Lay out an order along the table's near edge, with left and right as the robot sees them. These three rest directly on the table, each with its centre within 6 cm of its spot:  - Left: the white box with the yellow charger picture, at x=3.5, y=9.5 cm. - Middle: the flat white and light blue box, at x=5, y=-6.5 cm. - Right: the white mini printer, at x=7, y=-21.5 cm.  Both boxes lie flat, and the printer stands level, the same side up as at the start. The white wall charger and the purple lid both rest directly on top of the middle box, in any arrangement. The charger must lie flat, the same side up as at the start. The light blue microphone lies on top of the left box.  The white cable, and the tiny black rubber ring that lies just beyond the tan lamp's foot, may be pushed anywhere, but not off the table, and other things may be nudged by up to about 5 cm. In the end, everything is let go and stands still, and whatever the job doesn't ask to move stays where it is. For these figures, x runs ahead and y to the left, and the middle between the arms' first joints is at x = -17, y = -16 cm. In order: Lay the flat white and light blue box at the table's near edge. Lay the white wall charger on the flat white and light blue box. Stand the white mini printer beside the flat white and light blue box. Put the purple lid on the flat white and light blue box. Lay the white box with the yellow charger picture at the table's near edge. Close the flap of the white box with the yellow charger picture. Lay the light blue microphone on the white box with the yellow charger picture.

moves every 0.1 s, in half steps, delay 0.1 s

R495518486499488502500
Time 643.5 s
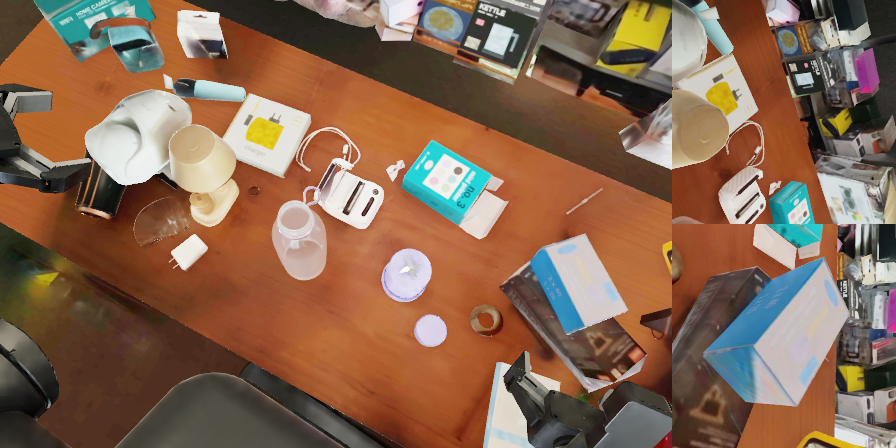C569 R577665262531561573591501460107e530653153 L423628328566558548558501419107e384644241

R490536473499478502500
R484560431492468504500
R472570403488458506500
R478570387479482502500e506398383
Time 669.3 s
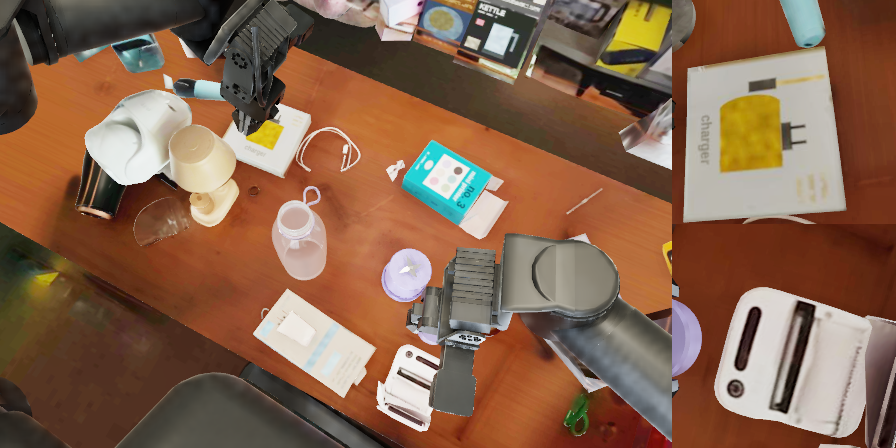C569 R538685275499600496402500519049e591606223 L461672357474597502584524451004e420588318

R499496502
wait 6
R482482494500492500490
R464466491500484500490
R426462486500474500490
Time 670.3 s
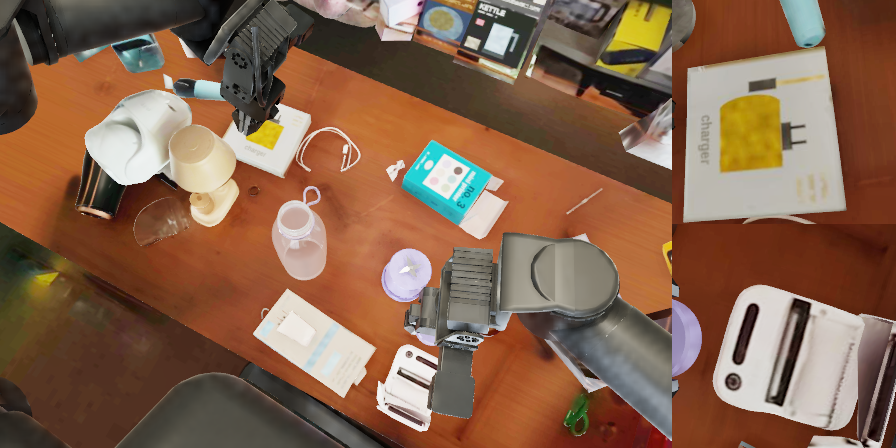C569 R535681274499600496401500514049e589605225 L461672357474597502584524451004e420588318

R399466478500466500490
R376492469502470501490
R372520466500478500490
R385538461497484500490
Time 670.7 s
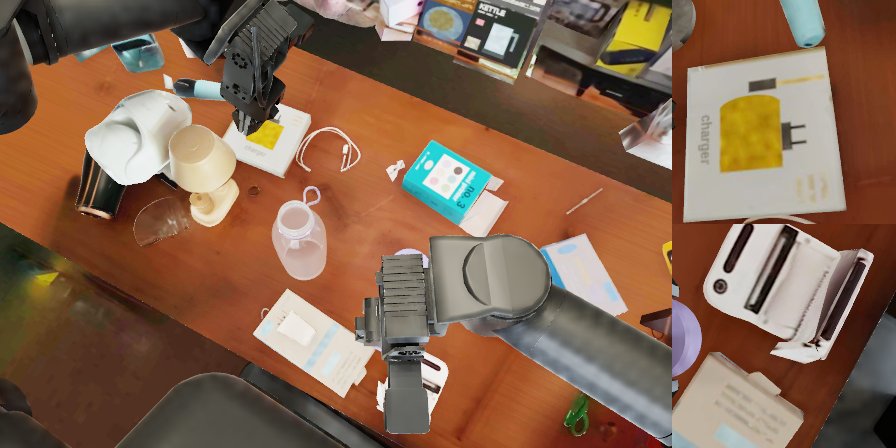C569 R512679270501600497400501495049e582607233 L461672357474597502584524451004e420588318

R406540463499490502490
R451542476
R482542487
R500528497498500499519
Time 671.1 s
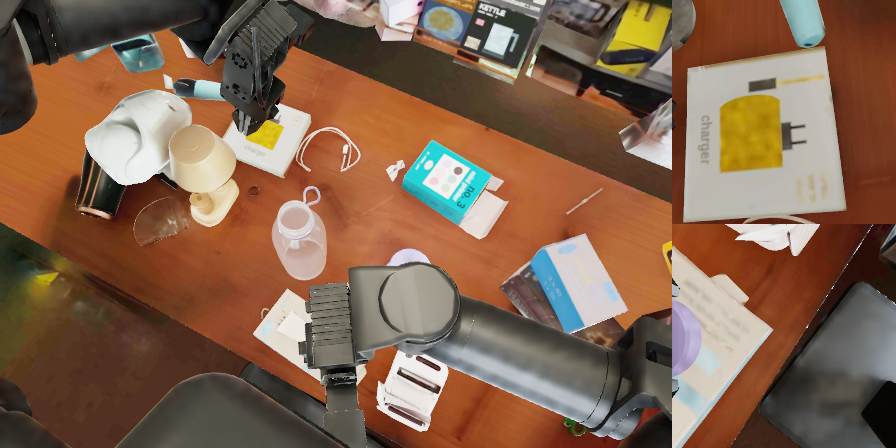C569 R500686266500600497400500491049e574613238 L461672357474597502584524451004e420588318

R500512497498500499519
R498504499500500500516
R500504497
R501504498
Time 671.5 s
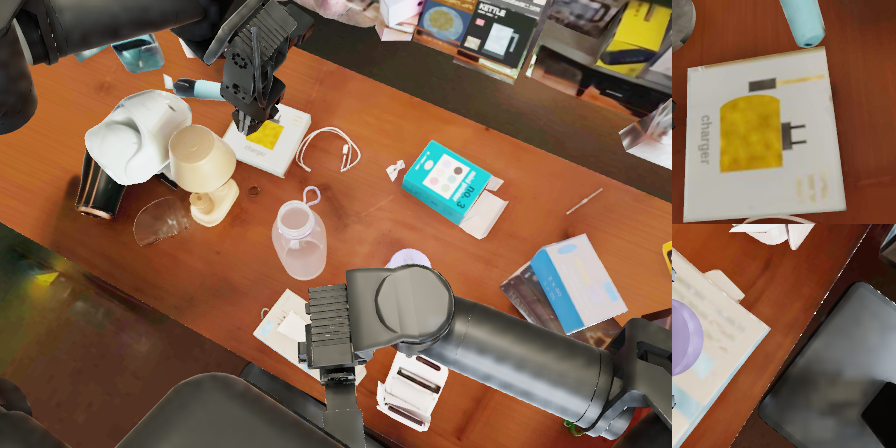C569 R500687265500600496400500491066e574614238 L461672357474597502584524451004e420588318

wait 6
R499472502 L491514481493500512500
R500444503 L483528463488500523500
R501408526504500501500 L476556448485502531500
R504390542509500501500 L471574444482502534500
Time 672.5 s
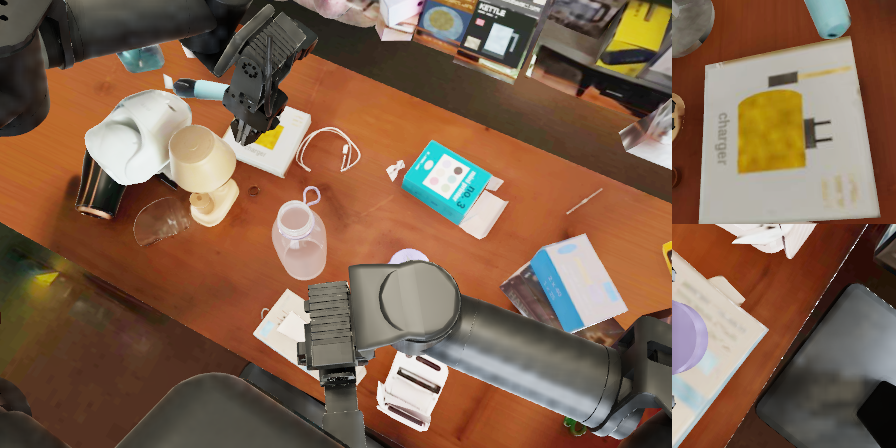C569 R501678266501600495400500491066e575610239 L458677351462592495581531450004e425590319

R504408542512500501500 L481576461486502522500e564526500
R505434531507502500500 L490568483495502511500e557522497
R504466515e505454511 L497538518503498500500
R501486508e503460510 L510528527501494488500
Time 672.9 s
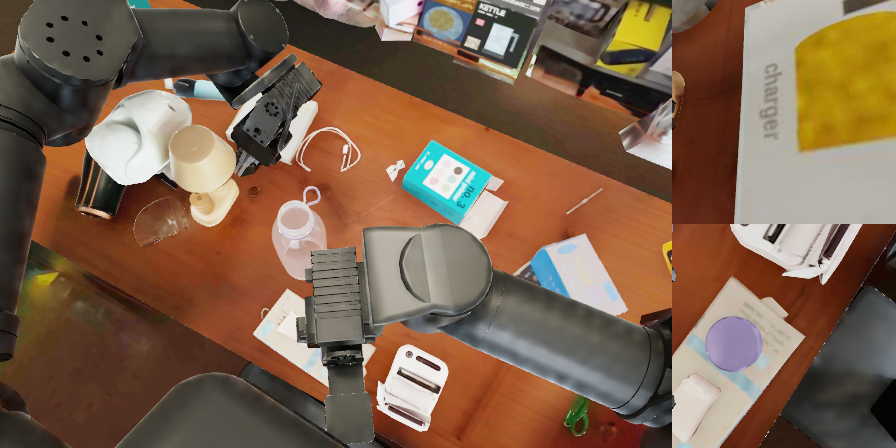C569 R501665272499600499400499492066e576603241 L456689346454588490577535447004e433595319

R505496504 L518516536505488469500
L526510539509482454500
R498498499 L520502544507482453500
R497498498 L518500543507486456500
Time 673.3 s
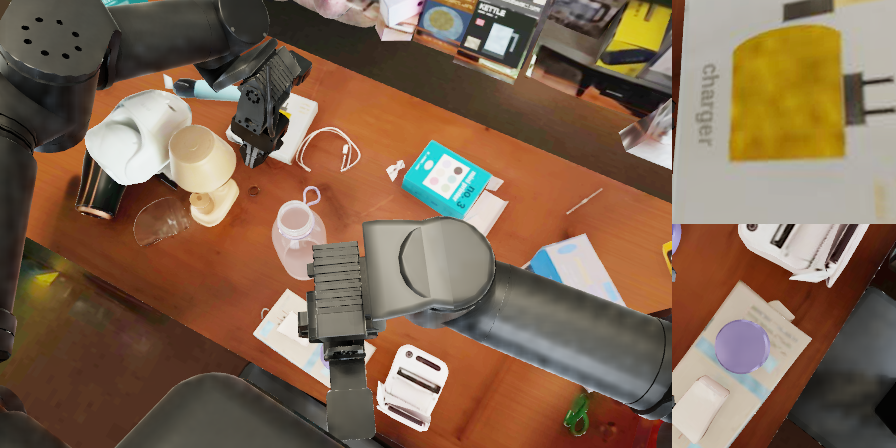C569 R502664272500600500400500492066e576598241 L461693354477597491588517455004e429596318

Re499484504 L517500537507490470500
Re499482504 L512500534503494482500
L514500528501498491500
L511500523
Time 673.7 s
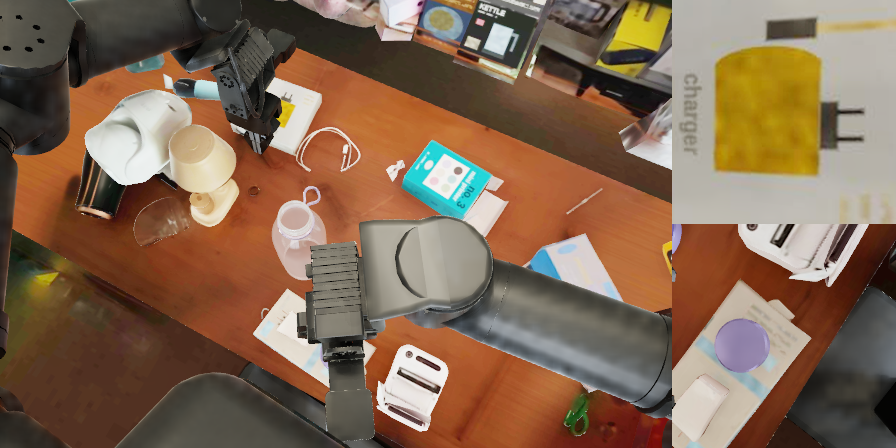C569 R502664272500600500400500492066e576597242 L464693362497600493592500461004e425596318

L508488516503500500500
L506476512
L506468512
L505466514504500498500
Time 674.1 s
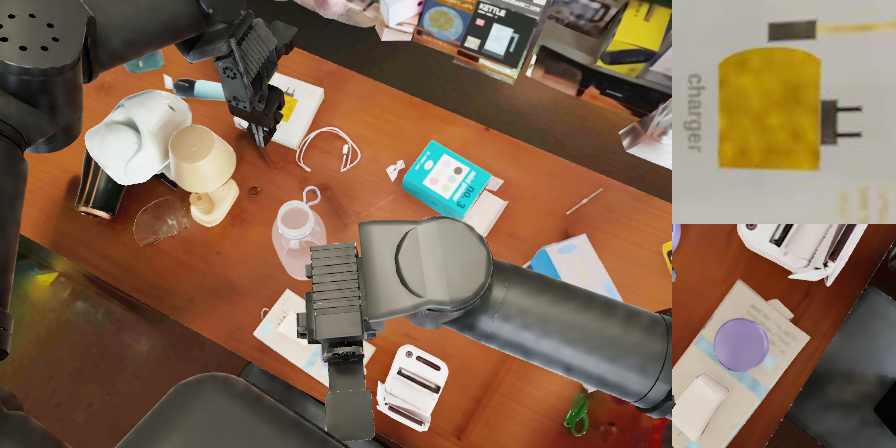C569 R501664272500600500400500492066e576597242 L465691363497600493592500461004e427596318

L507466515e487490501
L505468514
L504482508
L502492504
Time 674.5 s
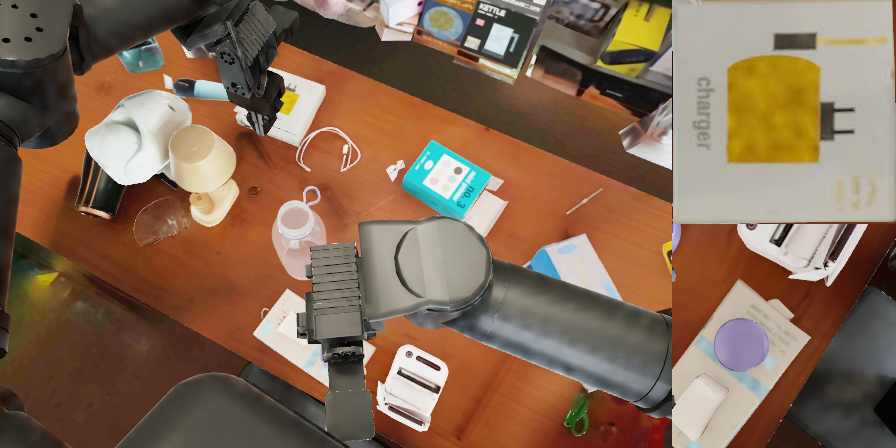C569 R501664272500600500400500492066e576596242 L466685365498600495592500461004e427594319

L502496504
L502496504
L502496504
L503496502
